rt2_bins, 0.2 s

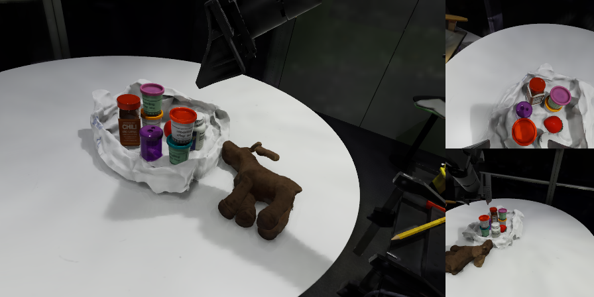R 480 138 201, 67 47 -58, 59 -81 3, 74. Camera 201 482 360, 45 -69 -56, -78 -61 14

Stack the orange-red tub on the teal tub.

0 124 129 127 127 131 122 0
